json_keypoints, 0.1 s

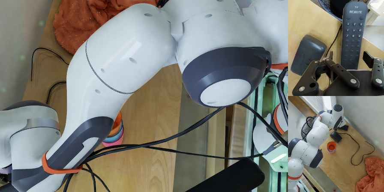R 634 232 38, -2 -2 -100, 80 60 -3, 73. Camera 298 394 967, 9 -43 -90, -98 -21 0
{"arm": {"points": [637.4, 234.1, 158.2, 597.1, 204.0, 39.6, 671.8, 260.0, 36.8]}}

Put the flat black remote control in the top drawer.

{"arm": {"points": [641.8, 235.3, 134.7, 603.8, 207.2, 14.8, 679.3, 262.8, 14.5]}}
